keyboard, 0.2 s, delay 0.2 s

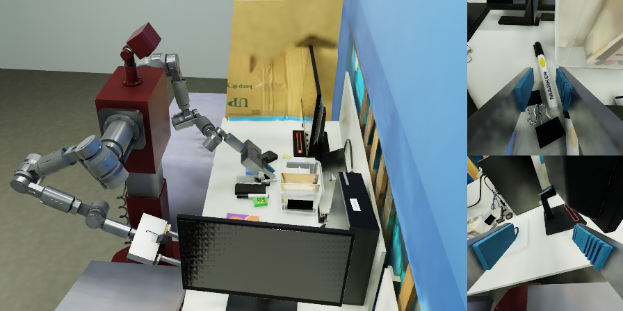R -159 1151 1136, 93 36 -9, -22 32 -92, 74. L 164 1271 1723, 72 69 -1, -2 0 -100, 29. Camera 1314, 0 56 83, 100 0 0

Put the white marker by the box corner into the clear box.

L> d4 f6
